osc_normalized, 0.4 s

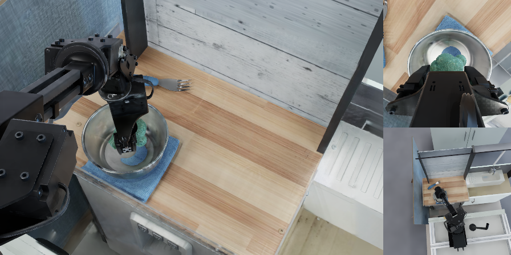R 266 98 67, 2 1 -100, -77 -63 -2, 47. Camera 14 -139 606, 47 25 -85, 47 -88 0

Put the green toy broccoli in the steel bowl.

[0.011, 0.003, -0.069, 0.000, 0.000, 0.000, 0.89]
